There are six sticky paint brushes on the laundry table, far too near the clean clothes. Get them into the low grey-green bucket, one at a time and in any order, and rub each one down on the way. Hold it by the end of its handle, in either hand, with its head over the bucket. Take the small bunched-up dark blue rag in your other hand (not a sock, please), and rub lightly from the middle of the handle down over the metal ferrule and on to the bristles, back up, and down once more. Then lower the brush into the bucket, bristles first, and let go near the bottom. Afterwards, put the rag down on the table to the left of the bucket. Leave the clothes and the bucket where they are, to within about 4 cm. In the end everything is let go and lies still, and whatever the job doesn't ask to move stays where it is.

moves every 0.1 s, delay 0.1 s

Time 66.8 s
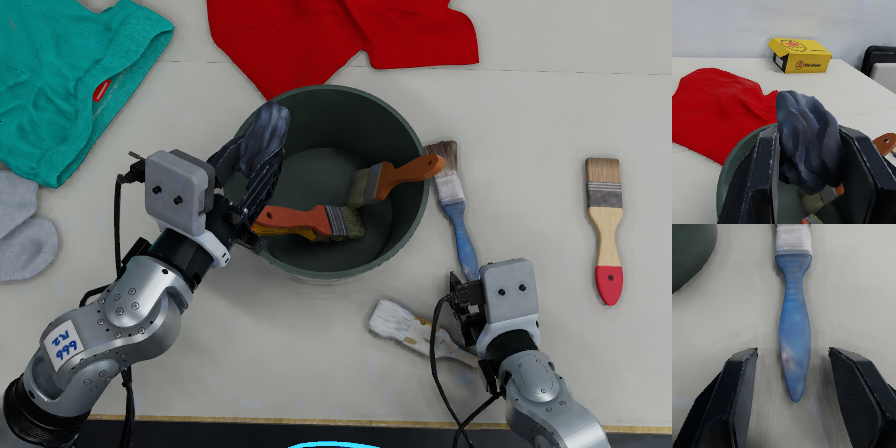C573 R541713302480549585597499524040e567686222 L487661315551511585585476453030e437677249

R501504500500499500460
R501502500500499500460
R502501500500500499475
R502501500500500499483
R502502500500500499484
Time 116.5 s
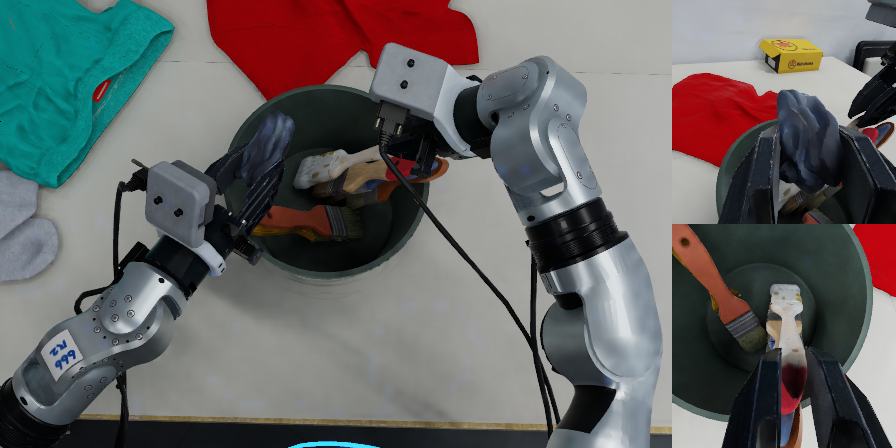C573 R515676322440578517527500596014e551642272 L487663313555509583583481447030e432672246

hold
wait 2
R500500501500500500522
R500500501500500500522
R500501500500500500516
R498501499
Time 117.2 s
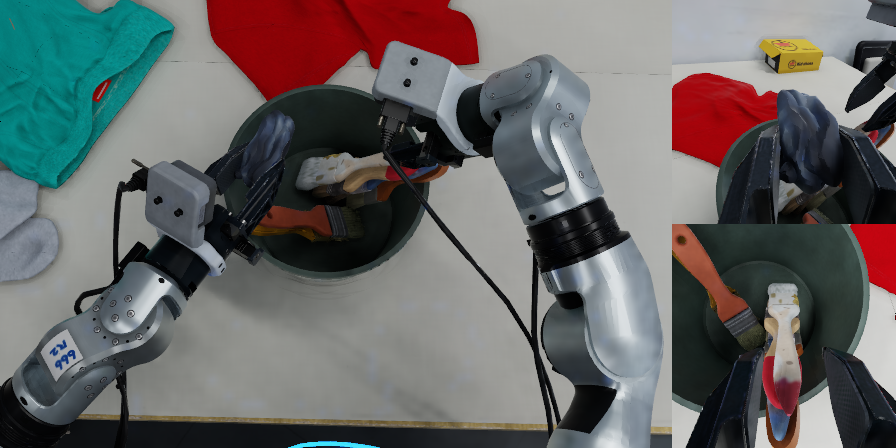C573 R516676323441579517528500596033e551642271 L487663313555509583583481447030e432672246

hold
hold
hold
R500499500501501501500 L493503500499499501490
R501497501502502501500 L487506501498499502490
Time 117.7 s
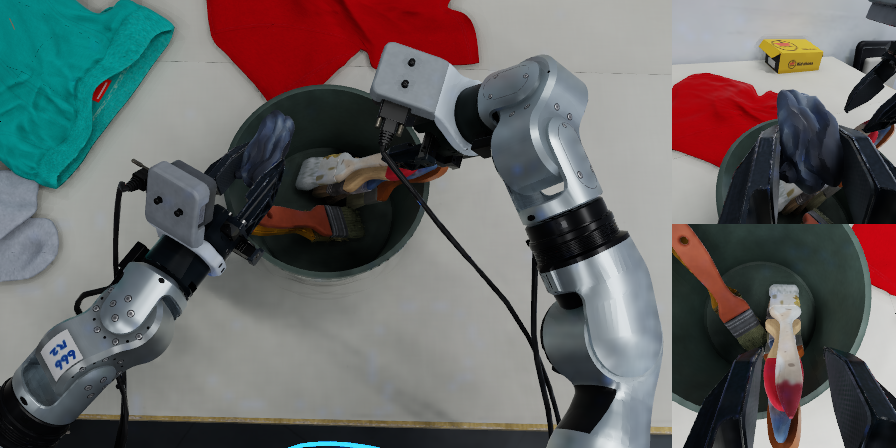C573 R516676323441579517527499596034e551642271 L487663313555509583583481447030e431672245

R502493500504504501500 L476513500496498504490
R502491500506505501500 L468517501495497505490
R502491499506505501500 L467517501496497504490
R501491498505503501500 L469518502496497504490
R502491497504503501500 L468521502496497506490
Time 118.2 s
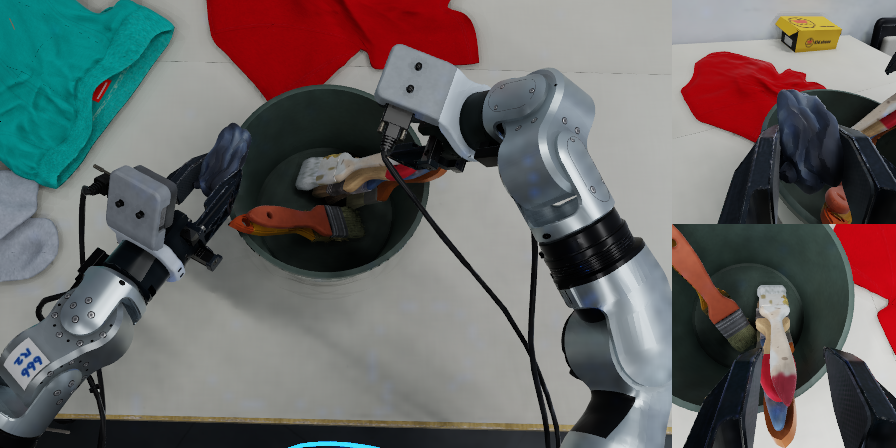C573 R517673323442577526532492594034e555642270 L476670313552518583585483451030e427669239

R503491496503503502500 L468524502496496507490
R504492495502502502500 L471528501496496507490
R505493495 L474532500496496507490
R506494496 L476534500495496508490
R509495496498499501500 L482538499495497508490
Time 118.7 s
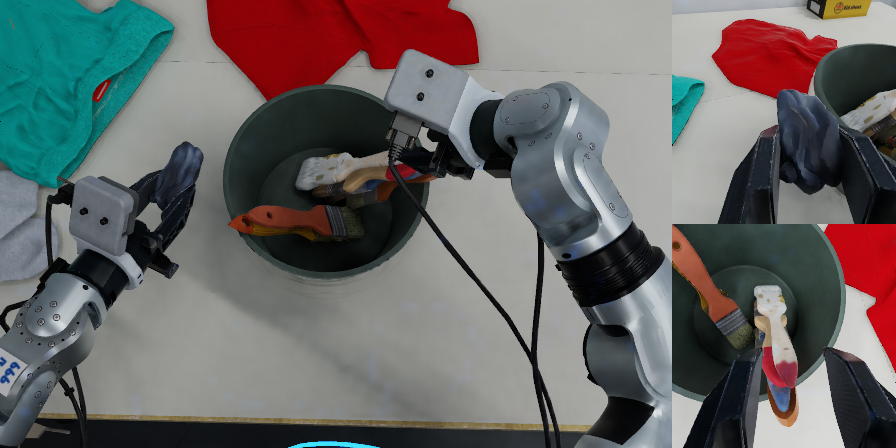C573 R519670321443576531534488593034e559642268 L464682313545529584589488456030e425668234

R511496496496498501500 L487541498494497508490
R512497498495497500500 L489543497494497507490
R508497499 L493529497496498505490
R509498501498499500500 L496526497497498504490
R510498501498498500500 L498525498497499504490
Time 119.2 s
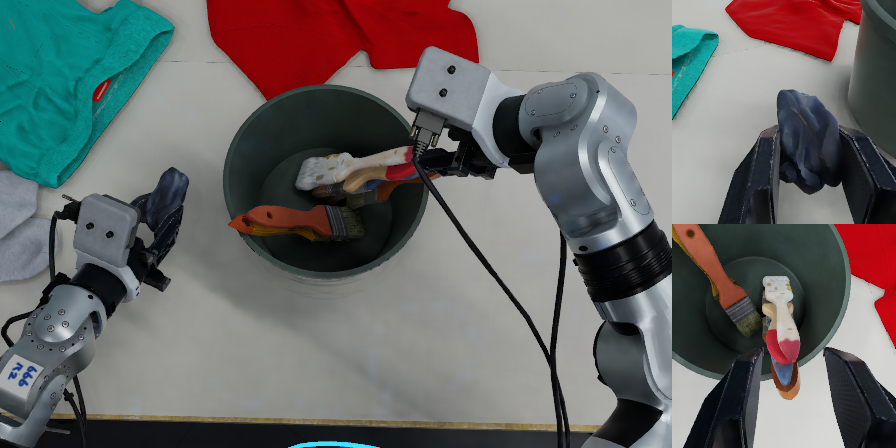C573 R522669320441577524532494595034e560640268 L459696313539539584591493460030e427671232

R511497502498498500500 L498526498497498504490
R510497502498498499500 L498522498498499504490
R508498501 L499517499499499503490
R506499501498499500500 L498514499499499503490
R504499500e500492499 L499509499
